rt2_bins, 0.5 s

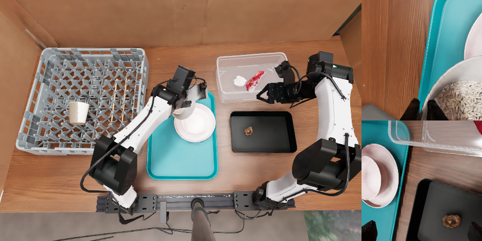R 359 -273 212, 23 49 -84, 18 -87 -46, 68. L 417 27 156, 51 -17 -84, -86 -11 -50, 9. Camera 38 30 914, 32 2 -95, -3 -100 -3

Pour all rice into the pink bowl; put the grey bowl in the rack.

0 128 128 128 128 128 128 69 128 128 128 128 129 128 255
